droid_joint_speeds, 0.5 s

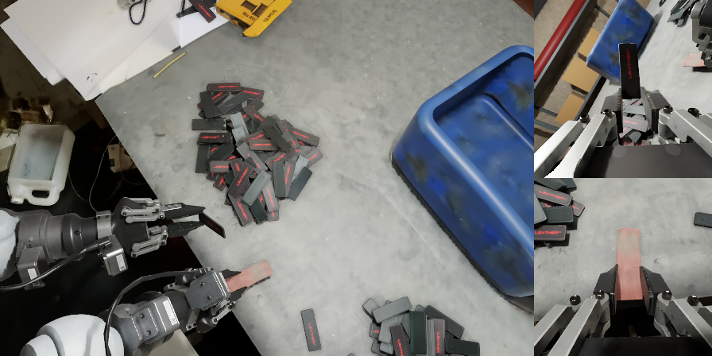R joints 6 88 -60 75 116 5 79, 618 106 24, 65 -9 -76, -22 -97 -8, 26. L joints 28 -28 32 -93 -10 -10 -11, 630 212 106, 87 -47 -14, -39 -49 -78, 20. Camera 592 -1 763, 23 27 -93, 76 -65 0

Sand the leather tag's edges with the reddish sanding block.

[0.02, -0.31, 0.30, 0.28, 0.47, -0.01, -0.31, 1.00, 0.00, 0.00, 0.00, 0.00, 0.00, 0.00, 0.00, 1.00]
